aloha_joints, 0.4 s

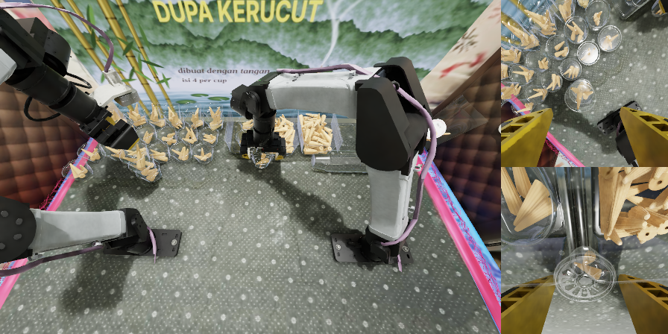R joints 47 121 95 -66 0 49, 267 -20 57, -2 -2 -100, -3 -100 2, 84. L joints 15 72 76 -85 12 50, 217 335 215, 20 -15 -97, -58 -81 1, 90. Camera -82 5 557, 52 2 -85, 3 -100 -1
[0.266, 1.260, 1.323, -1.479, 0.201, 0.869, 0.95, 0.823, 2.104, 1.658, -1.151, -0.004, 0.859, 0.90]

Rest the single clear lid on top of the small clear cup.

[0.266, 1.260, 1.323, -1.479, 0.201, 0.869, 0.96, 0.849, 2.018, 1.766, -1.302, 0.037, 0.885, 0.89]
